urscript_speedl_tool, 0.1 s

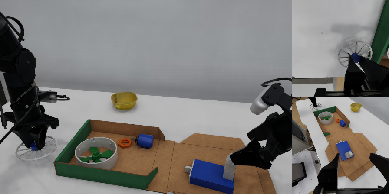R 210 316 397, -54 71 45, 64 0 77, 89. L -282 378 489, 0 100 0, 98 0 -21, 25. Camera 435, 0 45 89, 100 0 0

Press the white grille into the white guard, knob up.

speedl(in_tool([0.000, 0.000, 0.000, 0.00, 0.00, 0.00]), a=5) # right
rq_move(26) # right
speedl(in_tool([0.040, 0.187, -0.093, -0.02, -0.15, 0.01]), a=5) # left
rq_move(255) # left
